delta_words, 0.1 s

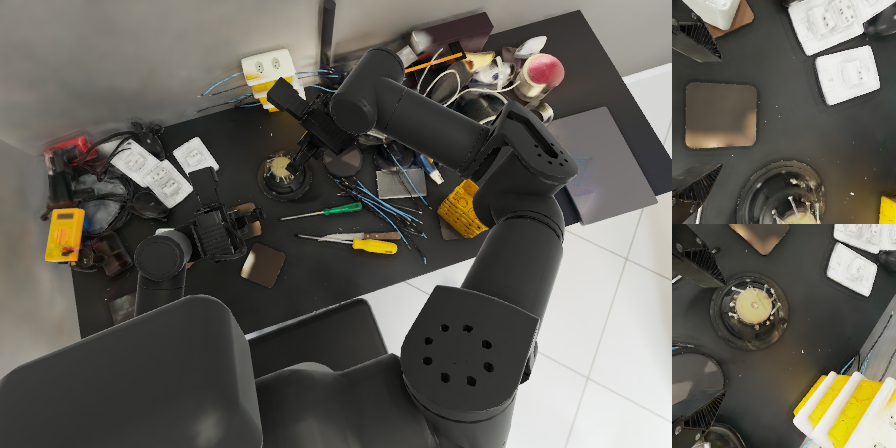R -71 776 387, -31 93 21, 56 0 83, 108. L -246 846 230, -11 92 37, 95 -1 32, 108. Camera 887, 0 97 25, 100 0 0

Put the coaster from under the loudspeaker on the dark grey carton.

R down 1 near 1 tipaway 0 L left 2 down 17 away 2 tipnear 3 tipright 1
